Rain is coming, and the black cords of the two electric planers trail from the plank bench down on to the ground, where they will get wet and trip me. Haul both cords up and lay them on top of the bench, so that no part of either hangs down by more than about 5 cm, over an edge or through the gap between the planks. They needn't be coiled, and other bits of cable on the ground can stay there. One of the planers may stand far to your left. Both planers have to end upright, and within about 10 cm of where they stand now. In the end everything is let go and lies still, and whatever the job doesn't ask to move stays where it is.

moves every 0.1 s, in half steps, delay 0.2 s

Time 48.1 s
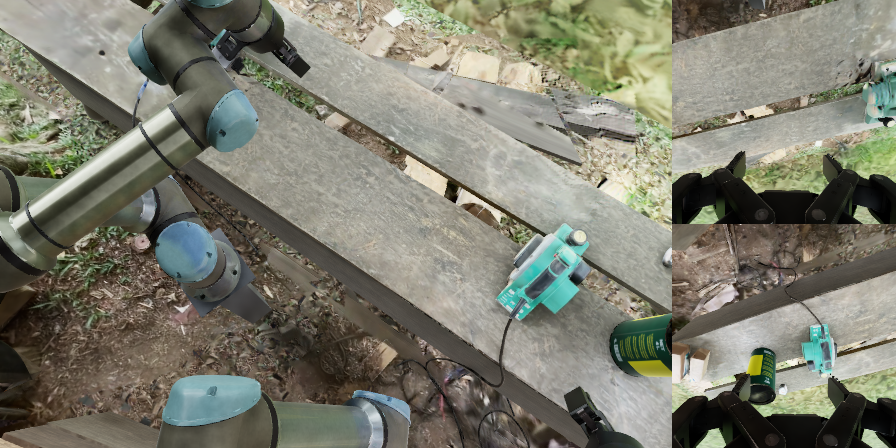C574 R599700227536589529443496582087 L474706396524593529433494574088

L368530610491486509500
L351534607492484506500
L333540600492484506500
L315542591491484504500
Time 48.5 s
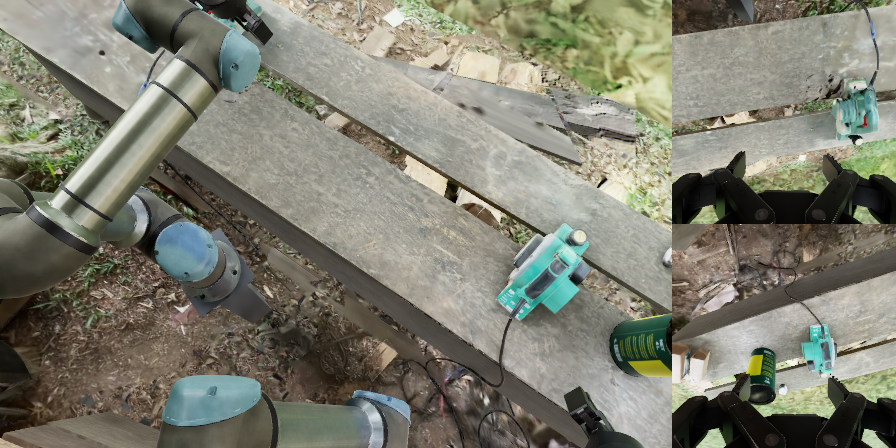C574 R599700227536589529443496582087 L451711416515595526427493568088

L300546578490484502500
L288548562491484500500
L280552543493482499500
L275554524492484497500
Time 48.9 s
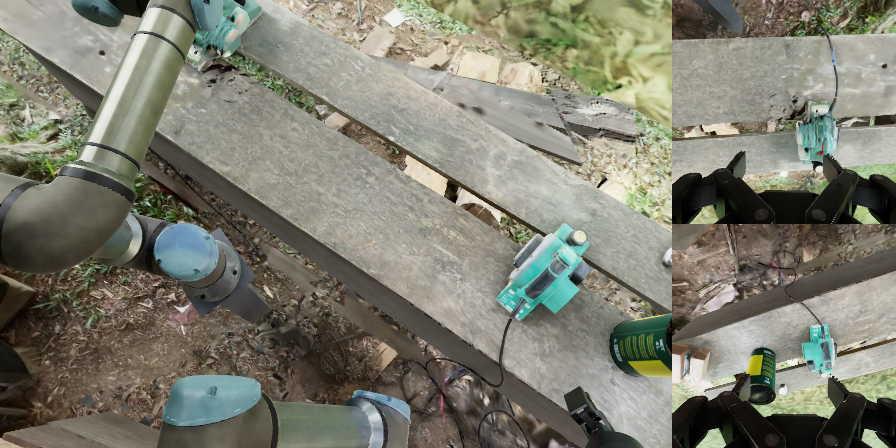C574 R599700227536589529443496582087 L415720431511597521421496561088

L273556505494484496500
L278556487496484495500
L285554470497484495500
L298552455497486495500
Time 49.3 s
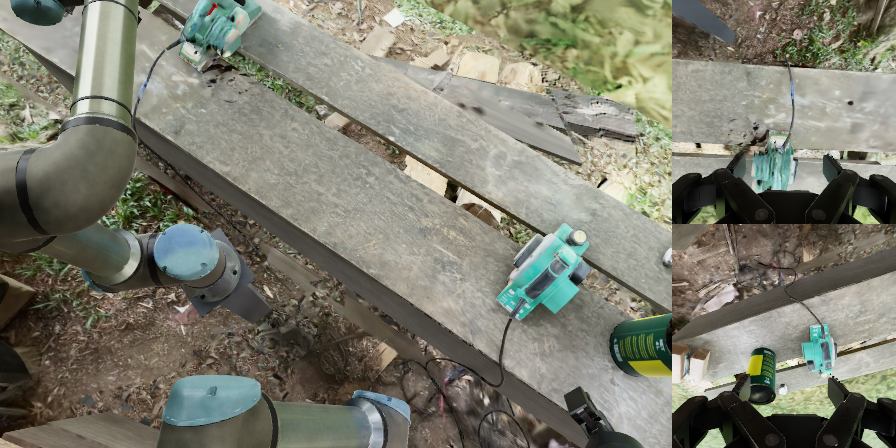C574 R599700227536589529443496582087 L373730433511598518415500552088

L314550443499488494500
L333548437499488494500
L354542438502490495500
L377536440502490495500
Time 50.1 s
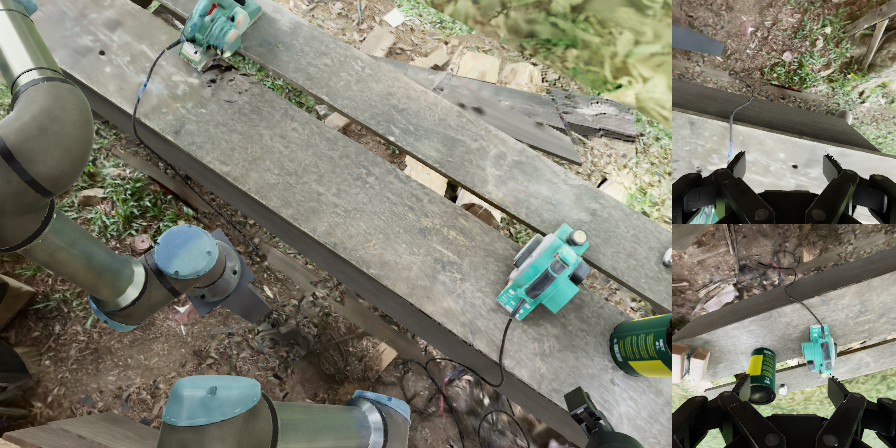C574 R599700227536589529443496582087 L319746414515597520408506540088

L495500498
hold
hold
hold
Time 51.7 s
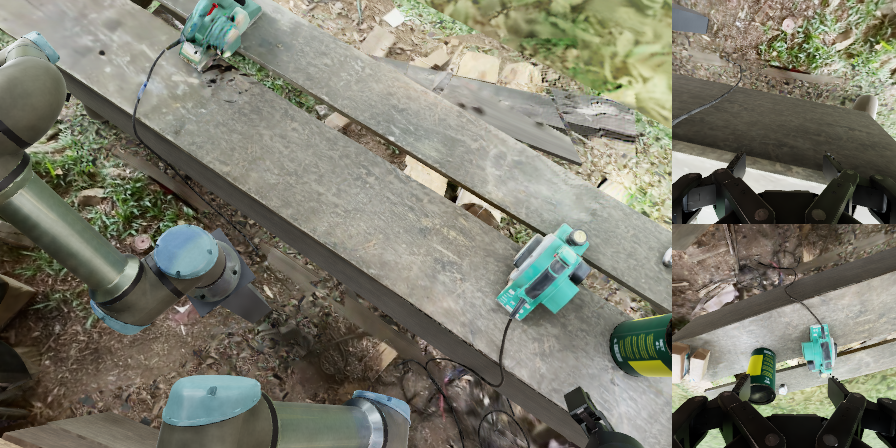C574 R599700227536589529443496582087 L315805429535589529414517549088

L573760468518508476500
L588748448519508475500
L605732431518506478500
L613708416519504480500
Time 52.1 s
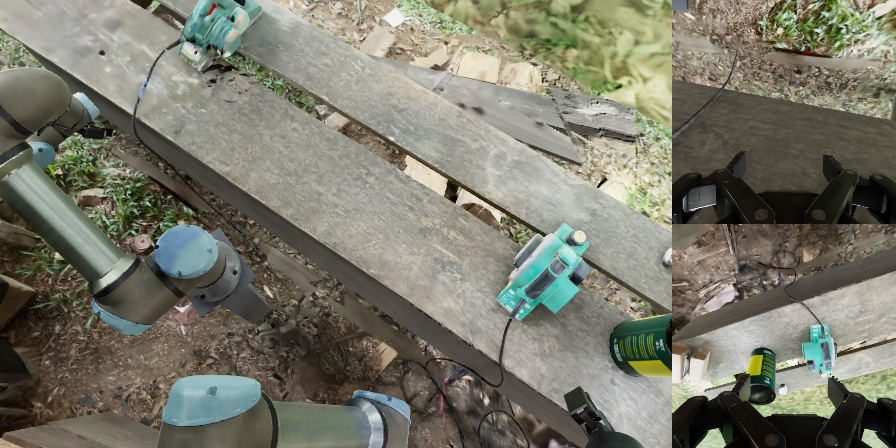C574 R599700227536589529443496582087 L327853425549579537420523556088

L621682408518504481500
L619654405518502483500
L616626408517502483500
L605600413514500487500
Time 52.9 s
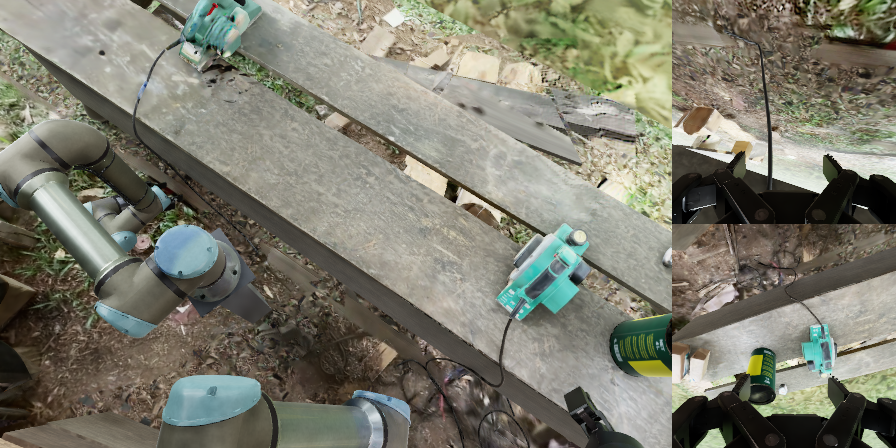C574 R599700227536589529443496582087 L365903395564559550427525563088

L506504495
hold
hold
hold
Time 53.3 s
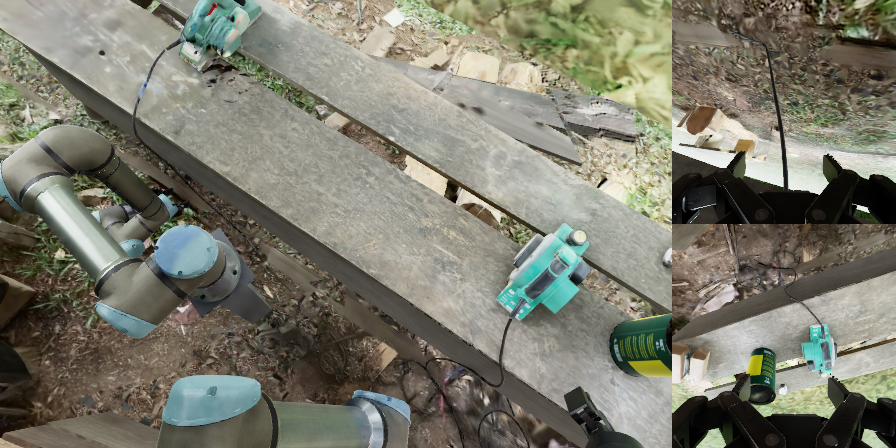C574 R599700227536589529443496582087 L367905393564558551427526563088

hold
L515514513
L544546541
L575570562
L576564553
L545532525
L511508506
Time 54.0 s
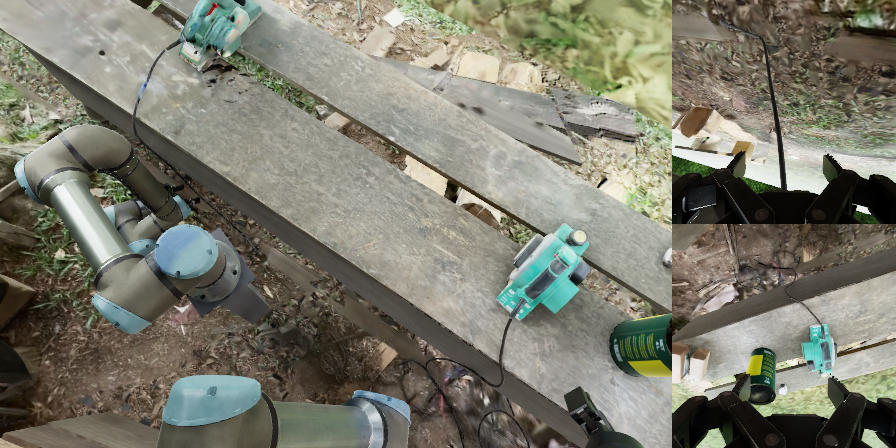C574 R599700227536589529443496582087 L378915402564558550427526563088

hold
hold
hold
L498496501502500499460
L498494501502500499460
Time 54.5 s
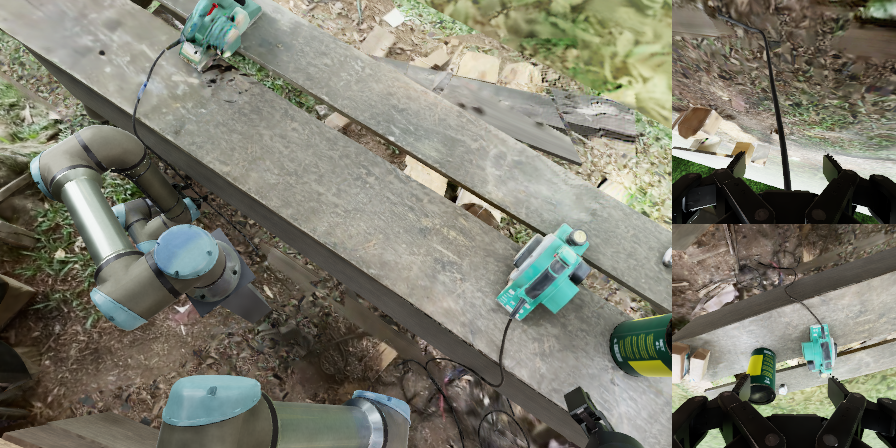C574 R599700227536589529443496582087 L380916403564558550427526563088

L498494501500500500460
L499498503500500500460
L499500503500500500460
L501500502500500500460
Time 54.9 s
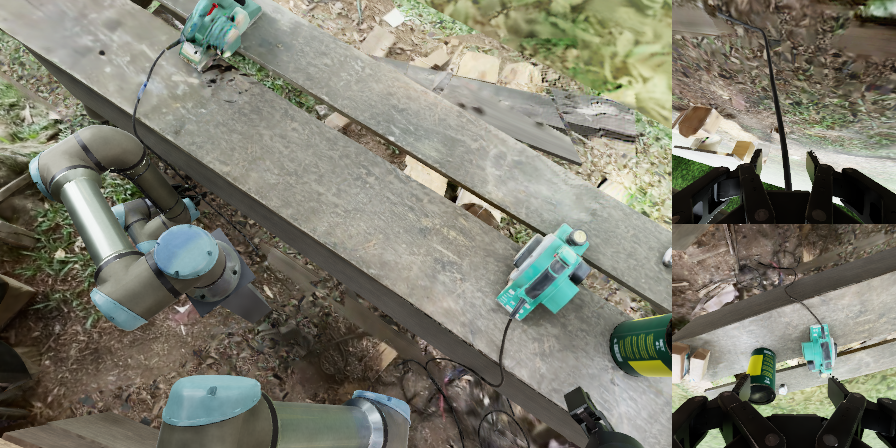C574 R599700227536589529443496582087 L379915402564558551427526563045

L502500499500500500472
L502500499500500500487
L500500500500500500493
L500500500500500500493
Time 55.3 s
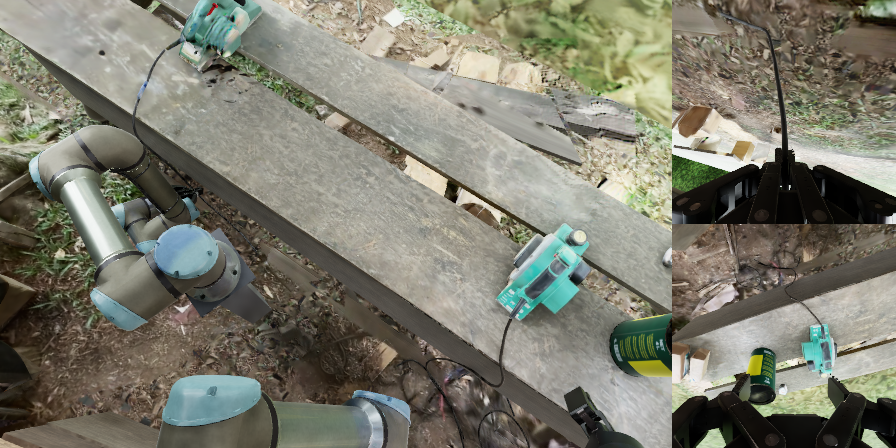C574 R599700227536589529443496582087 L379915403564558551427526563007

L500500500500500500493
L493492490496500502493
L476470463487496501493
L461440426477494502493
L458418396470492503493
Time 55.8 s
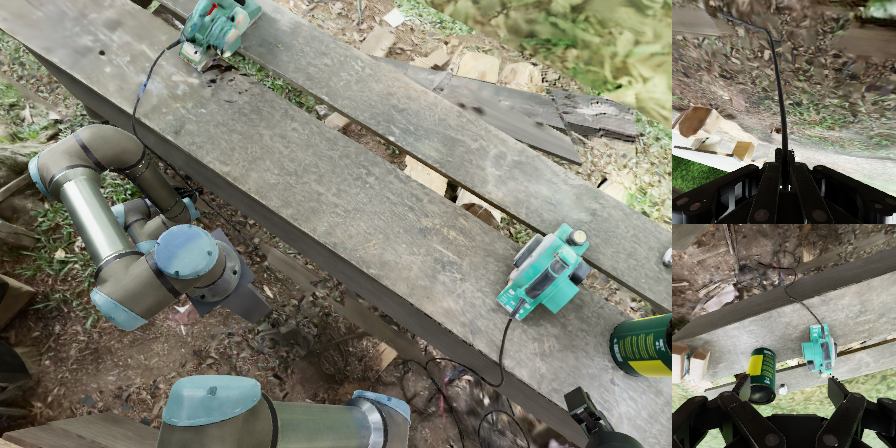C574 R599700227536589529443496582087 L379913400564559549427527562007

L471414390470494503493
L485436416478496501493
L494468459491498500493
L498492490
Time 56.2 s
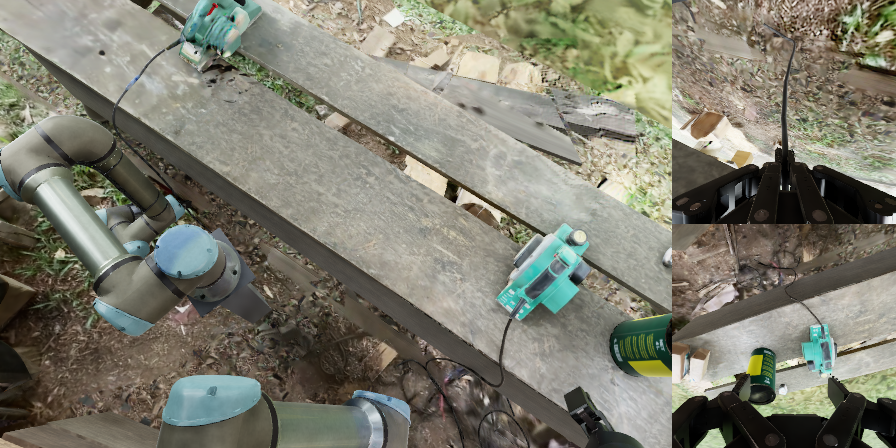C574 R599700227536589529443496582087 L373899382561568540424537553007

hold
hold
hold
L498494501497500499493
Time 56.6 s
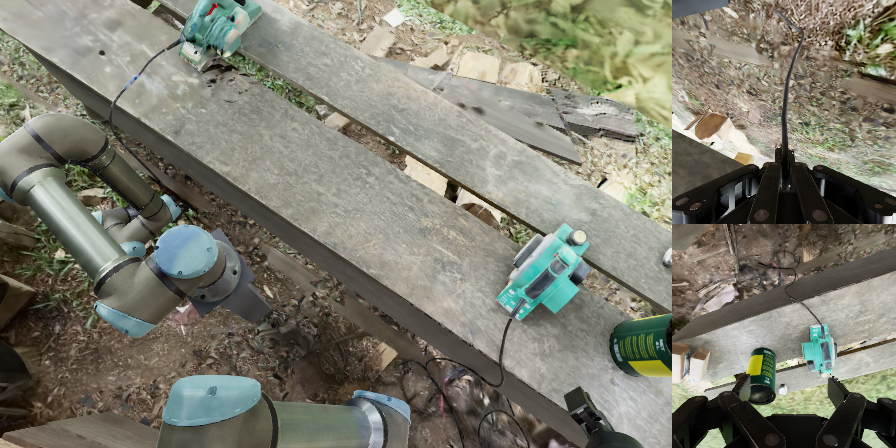C574 R599700227536589529443496582087 L373898381561568540424537553007

L494482507493498499493
L490462516486496498493
L488442526481494498493
L488422530475492498493
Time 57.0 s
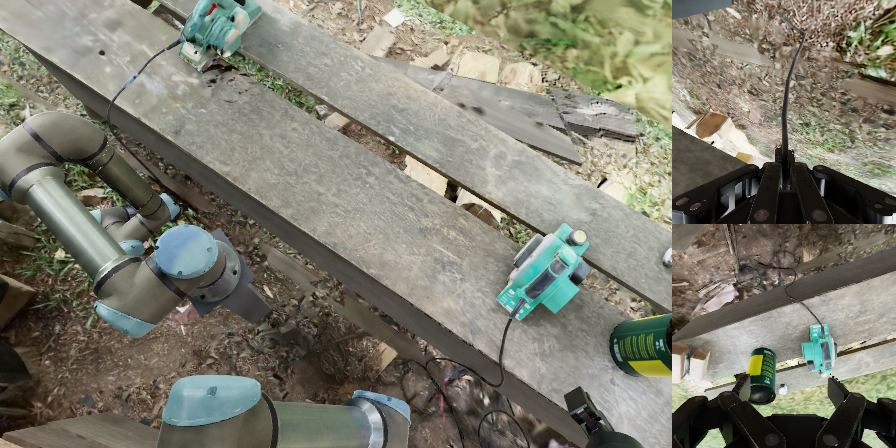C574 R599700227536589529443496582087 L372895382561569538423540550007

L491406533471488498493
L495388531464486499493
L501376526462484498493
L510364517459482502493
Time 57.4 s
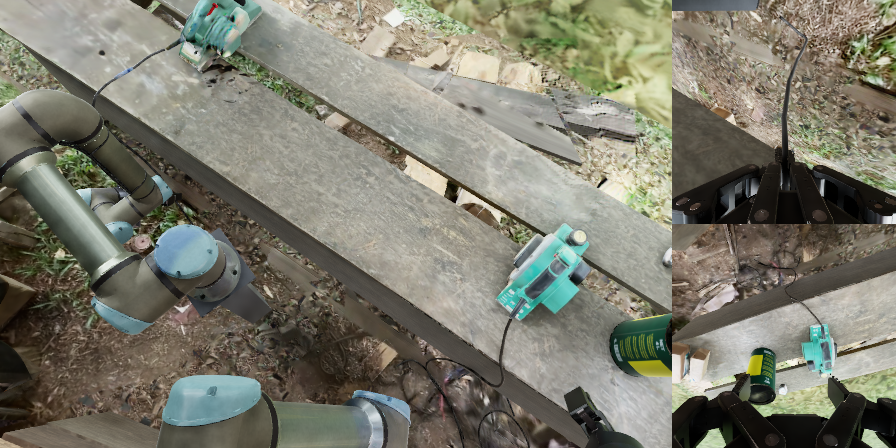C574 R599700227536589529443496582087 L370879387560574529421549537007

L519356507458480504493
L527352492455478508493
L532352478455478508493
L539358462457476511493
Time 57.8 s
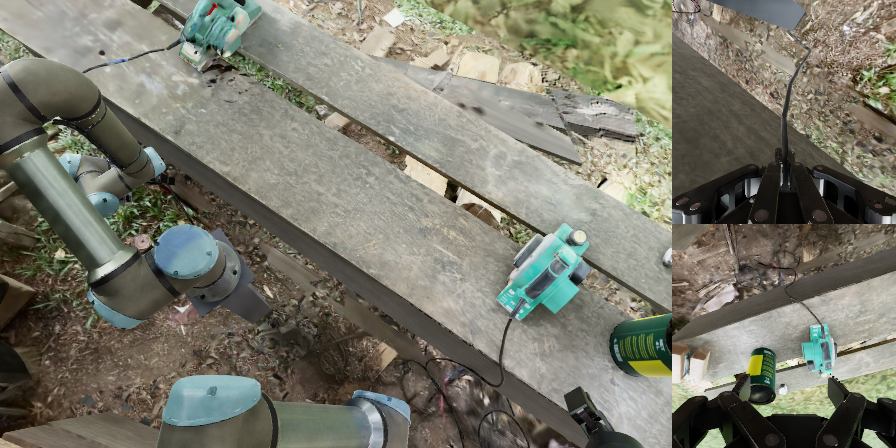C574 R599700227536589529443496582087 L373853389556582515417555512007

L542364449458474515493
L546374432459474517493
L543388422462474518493
L540402415465474521493
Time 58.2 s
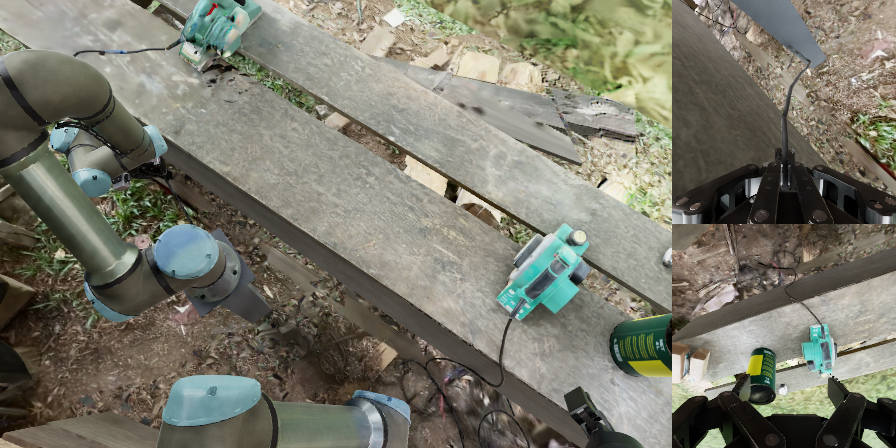C574 R599700227536589529443496582087 L381828380548588499413547483007

L535418411470474521493
L529432411473476522493
L524448414476478520493
L518460421481480520493
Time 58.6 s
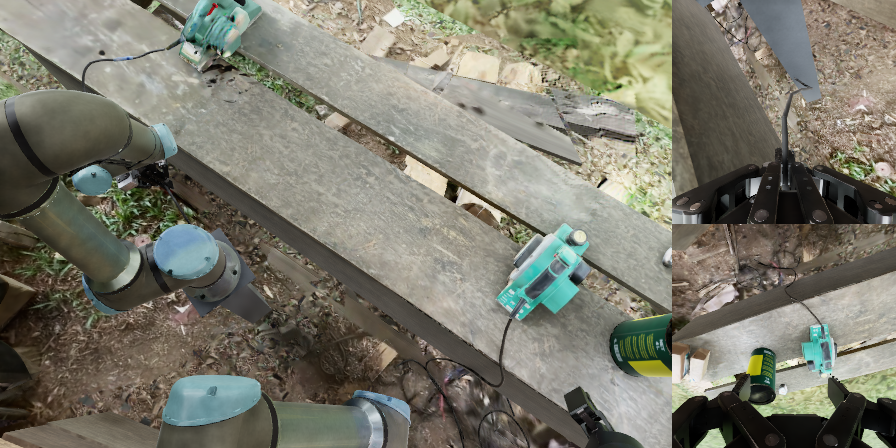C574 R599700227536589529443496582087 L388811361536592486413528458007

L513472430485484516493
L510480442489486514493
L506488457492490511493
L503492474494494507493
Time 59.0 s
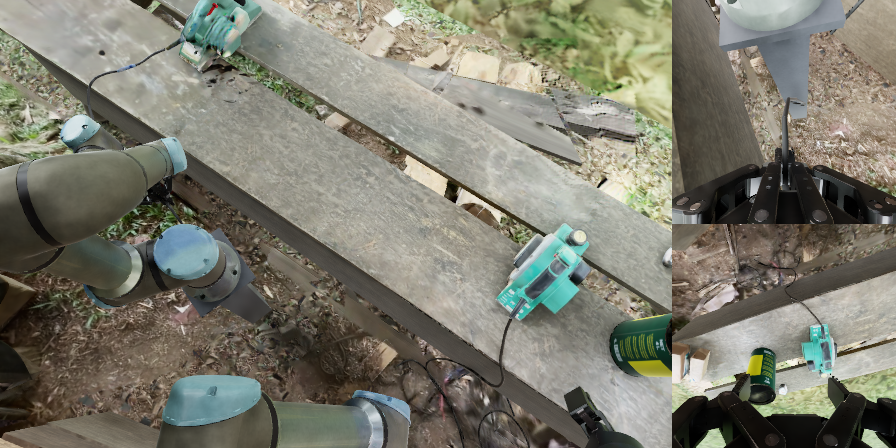C574 R599700227536589529443496582087 L390806350529594481416516448007

L501498488
hold
hold
hold
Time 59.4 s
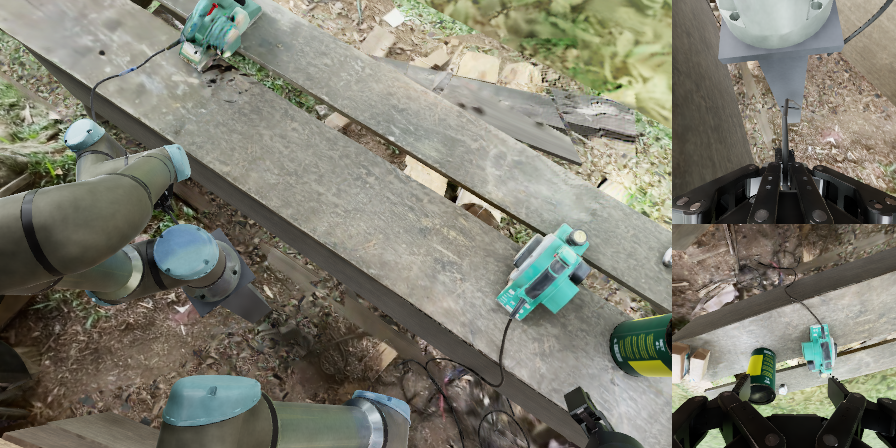C574 R599700227536589529443496582087 L391805347527594480417512446007

hold
hold
L500496504
L506488522
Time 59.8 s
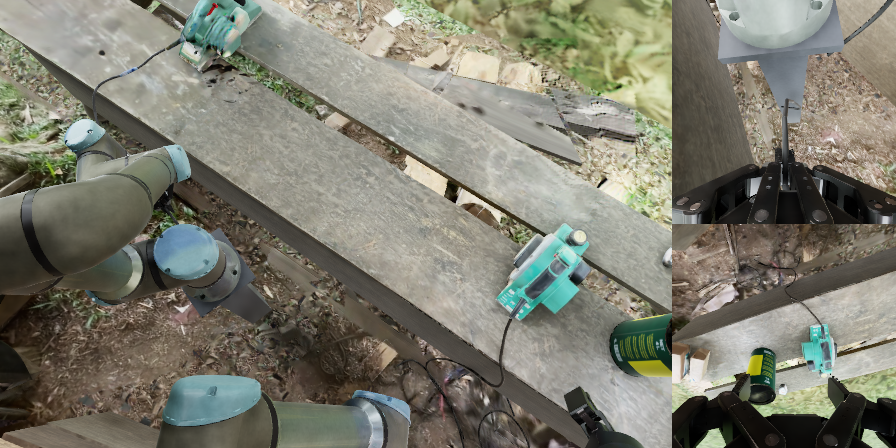C574 R599700227536589529443496582087 L391805347527594480417512446007

L516476548499498503493
L530462574500496504493
L546446593501496506493
L565432606501496506493
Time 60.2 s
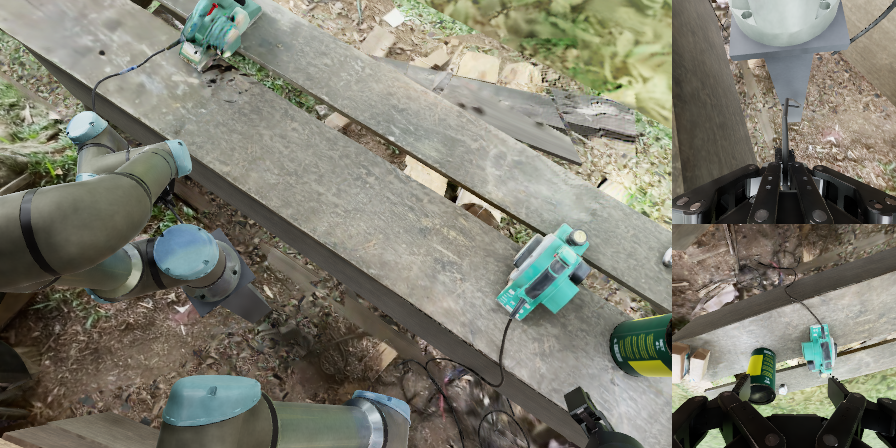C574 R599700227536589529443496582087 L395800356525595479417510444007

L586418612501496506493
L609406610501494506493
L630392603501494506493
L652382588500492504493
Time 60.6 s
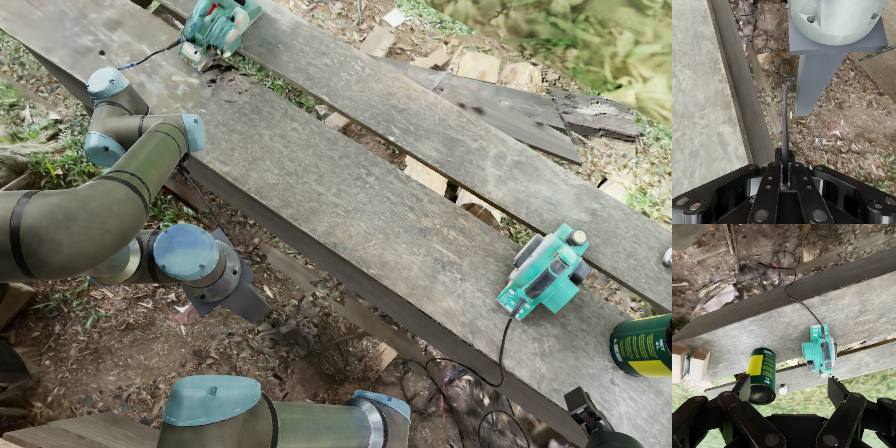C574 R599700227536589529443496582087 L408788373522595480419507442007

L667372570500492504493
L675364544499492503493
L679358520499494503493
L676358493498494501493
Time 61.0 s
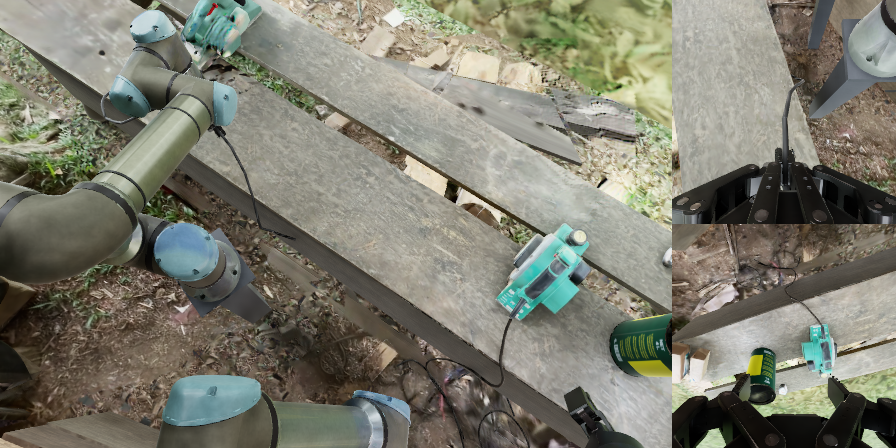C574 R599700227536589529443496582087 L437765387520596480421503438007

L668360468498494501493
L651366449497494499493
L634374437497496499493
L612386432495496498493
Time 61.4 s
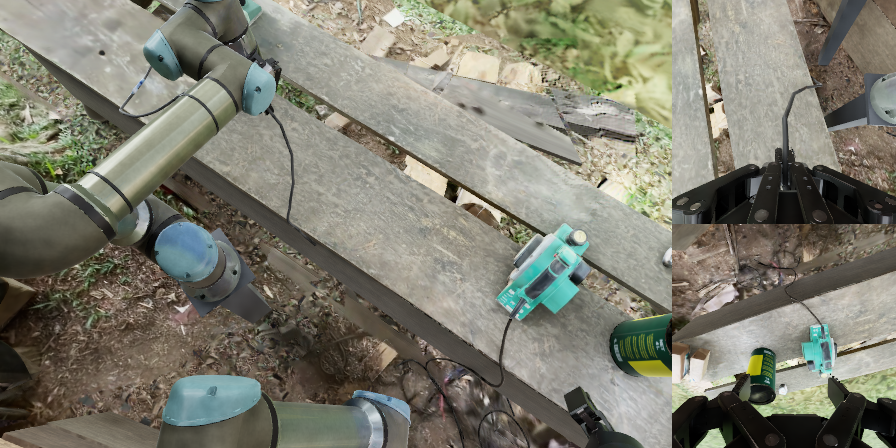C574 R599700227536589529443496582087 L468740383519596480424502435007

L589400432496496500493
L566418438
L548438451497498499493
L528462469
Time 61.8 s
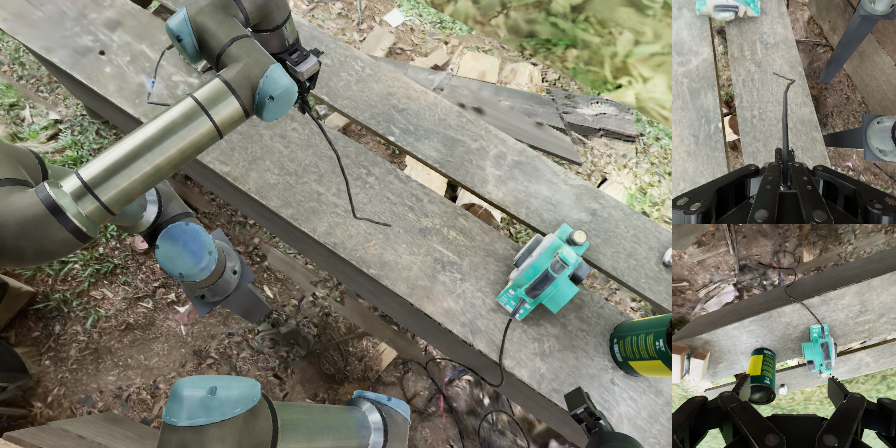C574 R599700227536589529443496582087 L486721370520595478425500433007

L511482486
L503494496
L500496500
L500496500
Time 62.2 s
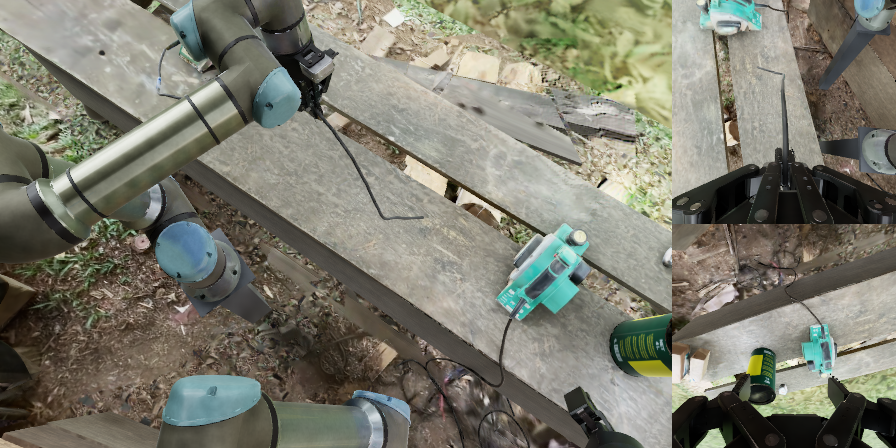C574 R599700227536589529443496582087 L489717366520595477426500433007

hold
hold
hold
hold
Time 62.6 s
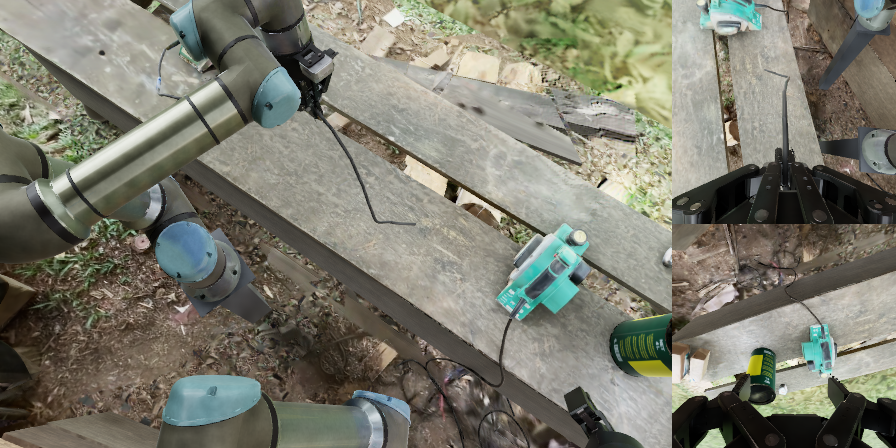C574 R599700227536589529443496582087 L490717366521595477426500433007

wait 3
L505506502
L517520508
L533546513499498498493
L547572516
L557594518497496499493
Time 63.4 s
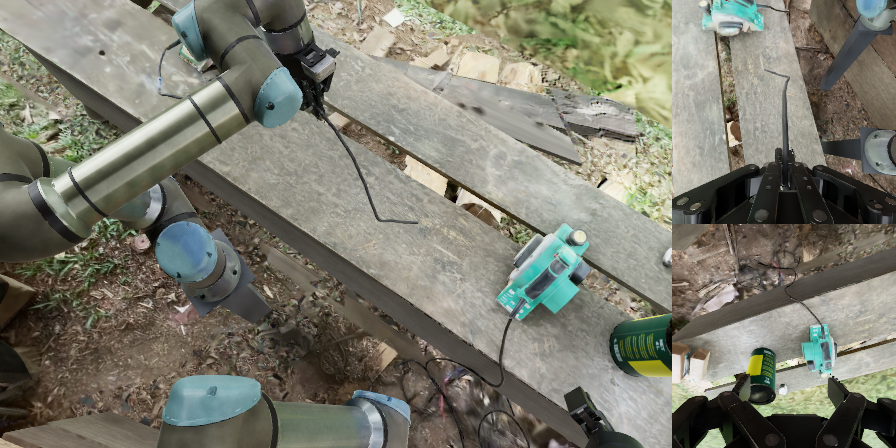C574 R599700227536589529443496582087 L492719368521595477426501433007

L562612515497496499493
L561630513496494497493
L558640506496496497493
L551648500496496497493
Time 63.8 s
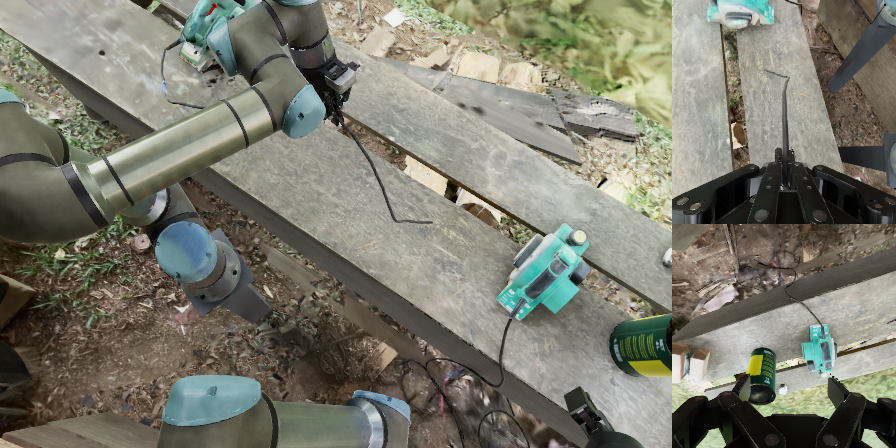C574 R599700227536589529443496582087 L503738371524594477428501431007

L542650491496496497493
L530648484496494497493
L518642478495494498493
L507632472495496498493
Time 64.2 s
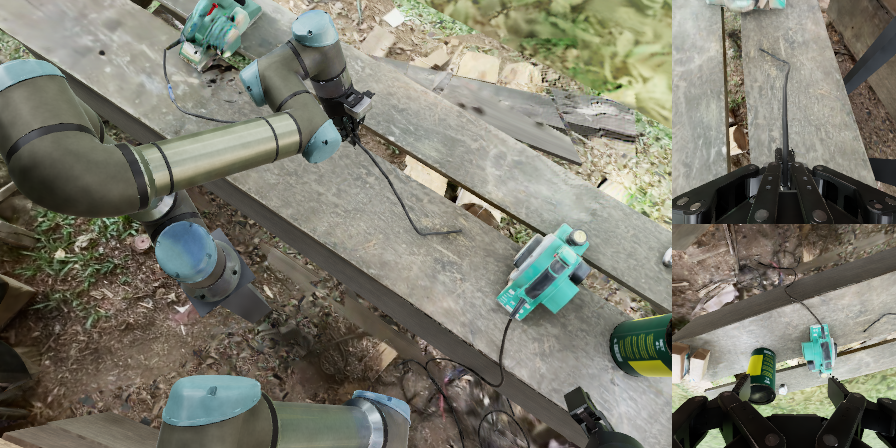C574 R599700227536589529443496582087 L512768370527593475431501428007

L498620468495496498493
L491602467
L487586468497496499493
L485568472
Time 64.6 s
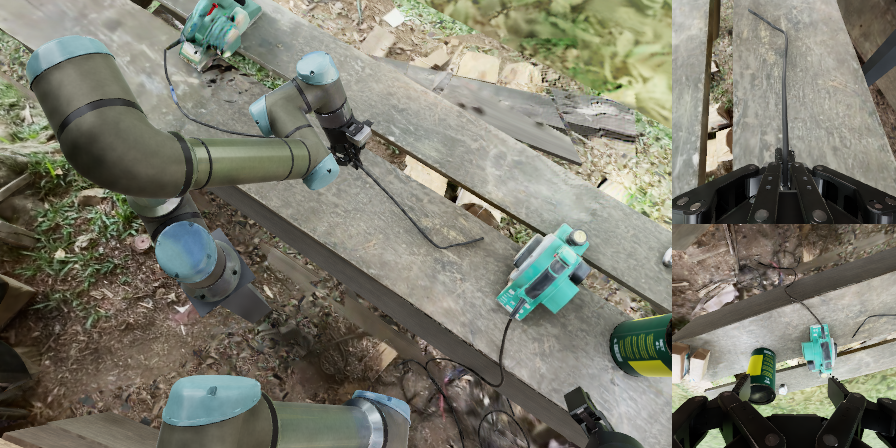C574 R599700227536589529443496582087 L512787366529592474432501426007

L486550475497498499493
L491530485
L494516492
L496506497
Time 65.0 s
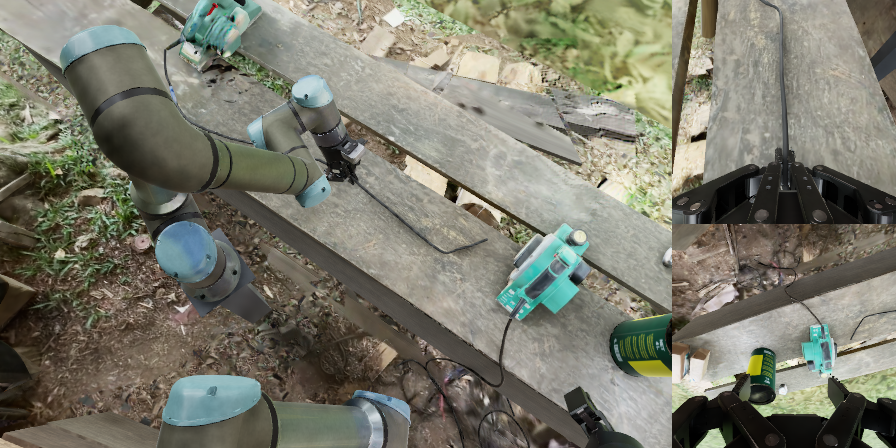C574 R599700227536589529443496582087 L510797362531591473433500426007

L498504496
L498502496
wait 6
L500500500500500500540
L500498500500500500540
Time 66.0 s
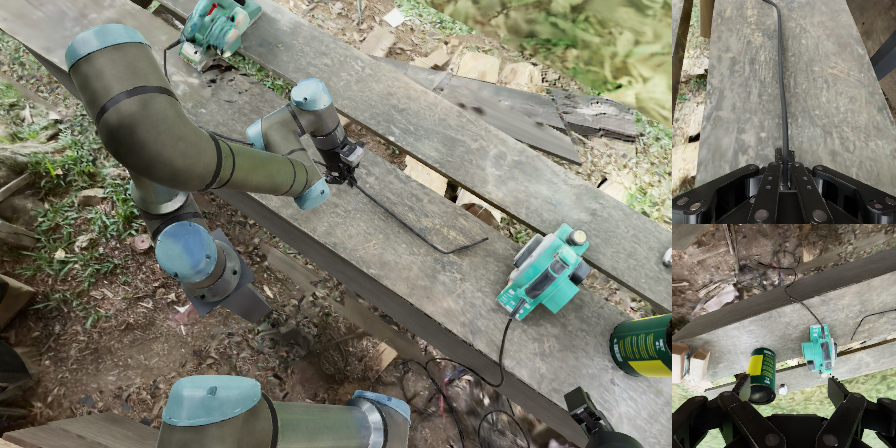C574 R599700227536589529443496582087 L510797361530591473433500426007

L500488500500500500540
L500478500500500500540
L501480502500500500540
L504490503500500500540
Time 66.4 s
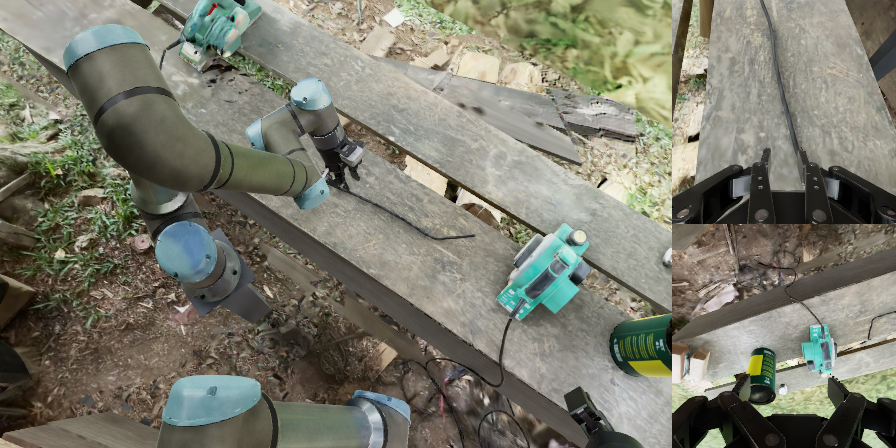C574 R599700227536589529443496582087 L509795361530591473433500426053

L503498501500500500529
L503498501499500498516
hold
hold
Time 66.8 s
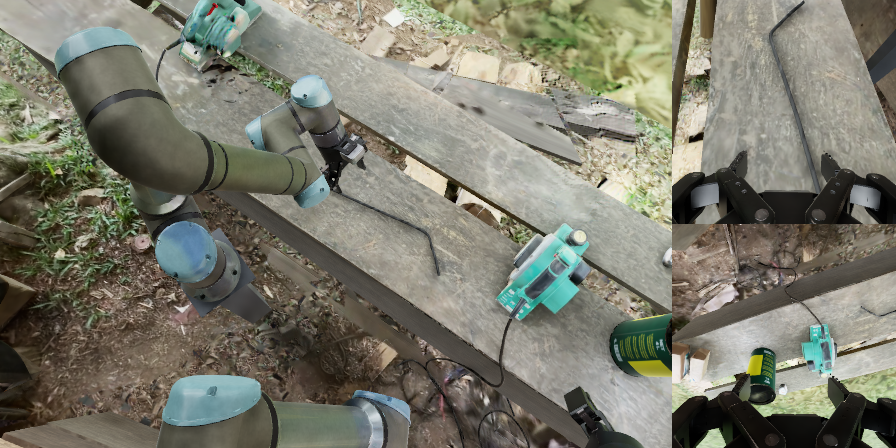C574 R599700227536589529443496582087 L510795361530591473433500426088

hold
L496500506
L490496522501498502500
L482488546
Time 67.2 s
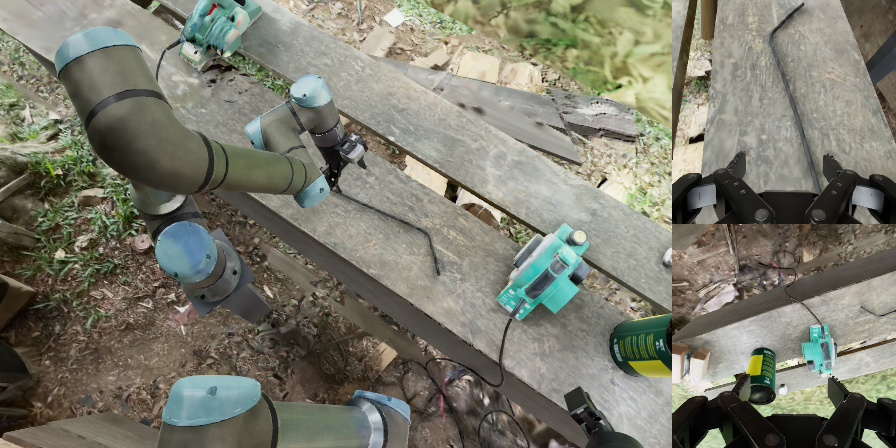C574 R599700227536589529443496582087 L509795362530591472433500426088

L472480568501496502500
L457472588501494502500
L443464604499494503500
L423454618497494504500
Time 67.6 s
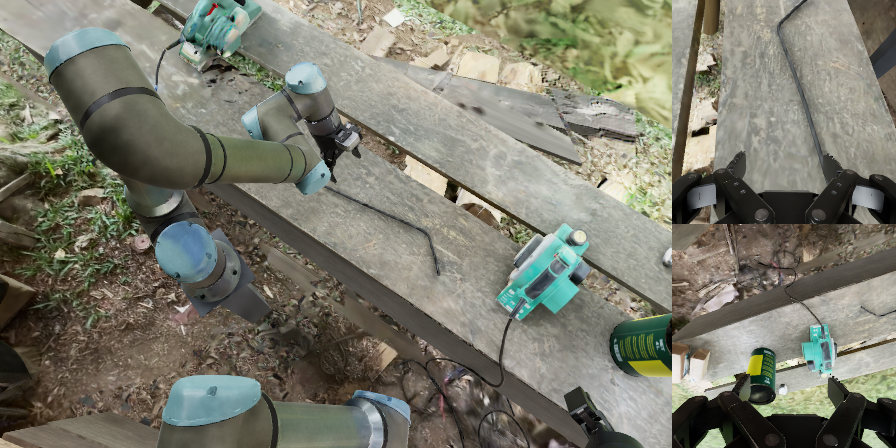C574 R599700227536589529443496582087 L505792372529592473435499424088

L401444624496492502500
L379436623496490502500
L358426617496490500500
L341416608495490498500
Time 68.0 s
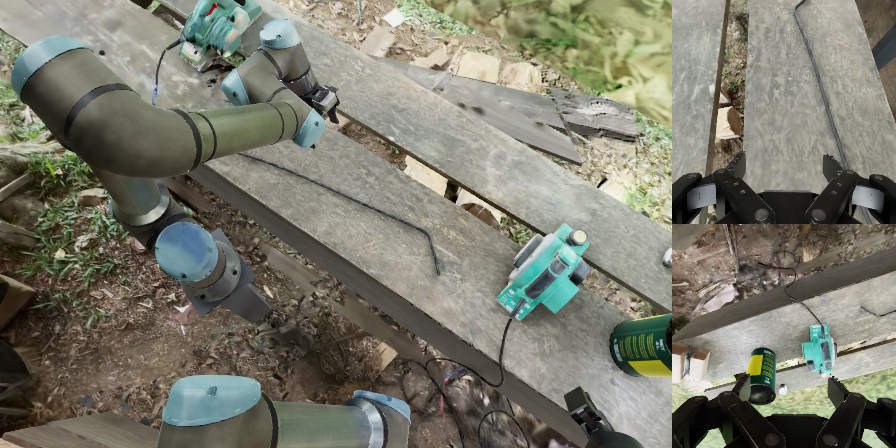C574 R599700227536589529443496582087 L487783394529592473439496421088

L322408592493490494500
L308400572492490493500
L300394549493490490500
L300388525493488490500
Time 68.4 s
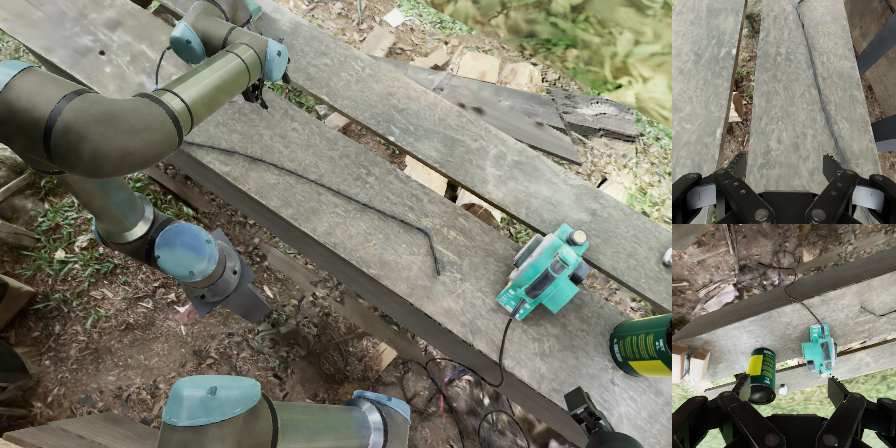C574 R599700227536589529443496582087 L455767411532590470444493418088

L304386501494488487500
L312386480496486486500
L325390461498488486500
L342394446500488485500
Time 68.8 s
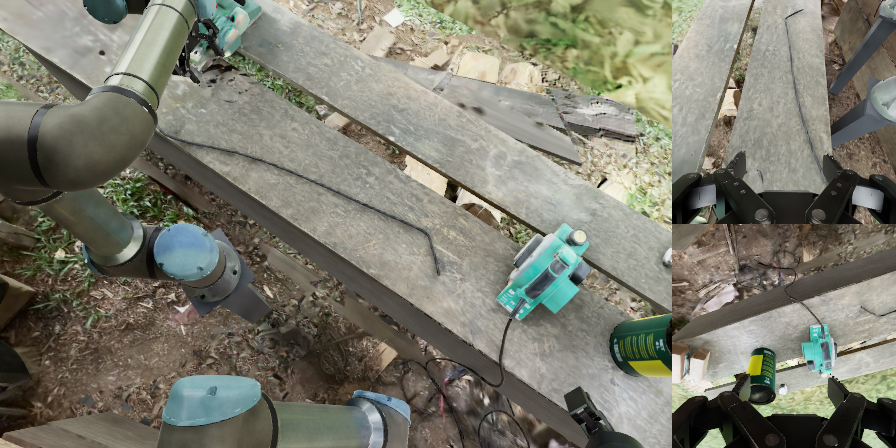C574 R599700227536589529443496582087 L418747413541586469450493414088

L363400438500490485500
L385408434502488486500
L407420438503490488500
L430436444504492489500
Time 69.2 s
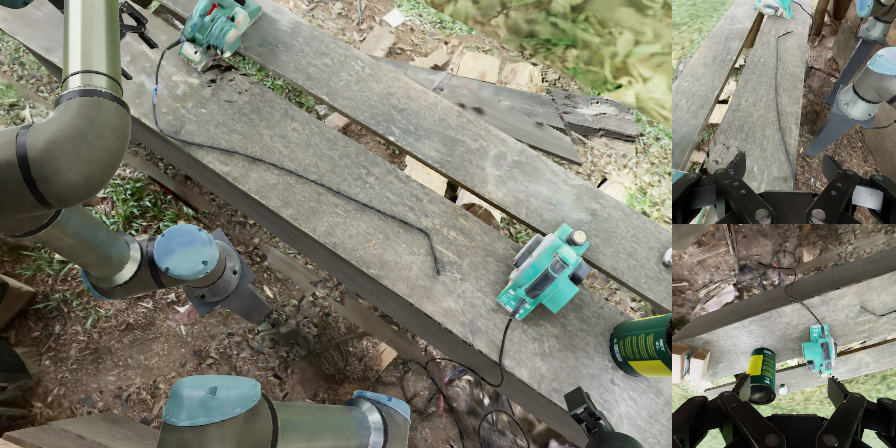C574 R599700227536589529443496582087 L392729402551581471456496410088

L450452459503494492500
L472470473
L488484488
L496494497
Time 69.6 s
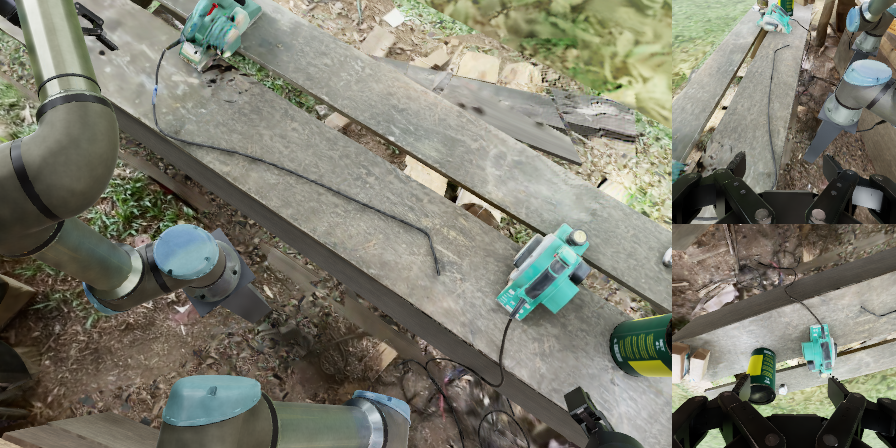C574 R599700227536589529443496582087 L381719393556579475460500409088

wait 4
R507508497
R529532486499498503500
R562570471497494508500
R588612457497490512500
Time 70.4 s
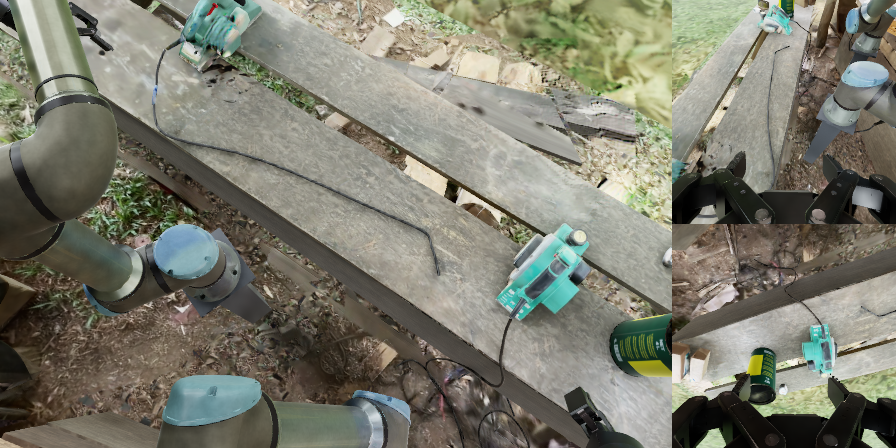C574 R601702226536589529442496582087 L381719393556579475460500409088

R601650442498486514500
R601686428499484516500
R589718421500482518500
R567744418502482519500
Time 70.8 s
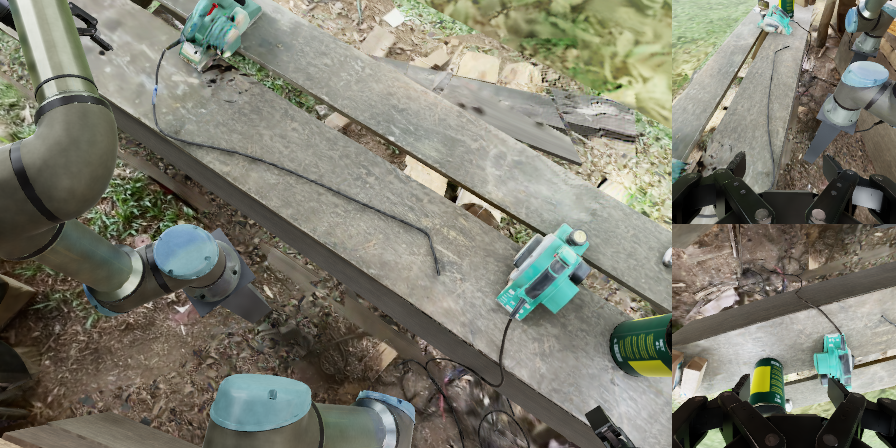C574 R618727216526592530436493577087 L381719393556579475460500409088

R536760421504480518500
R505762429508478518500
R468758442510478517500
R440744457514480516500
